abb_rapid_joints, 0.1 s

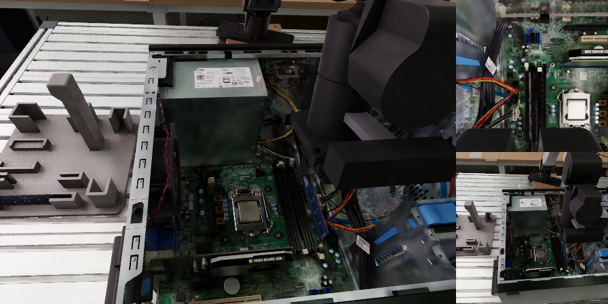R joints 21 129 115 -59 -1 -2, 433 173 89, 26 13 -96, 40 -92 -1, 1. Camera 669 120 388, -59 -15 -79, -31 95 5
MoveAbsJ [21.4,128.5,114.7,-59.1,-1.4,-2.0], vmax, fine, tool0;
g_MoveTo 1.3;

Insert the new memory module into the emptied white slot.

MoveAbsJ [22.0,128.6,113.5,-58.1,-0.5,-1.2], vmax, fine, tool0;
g_MoveTo 0.0;
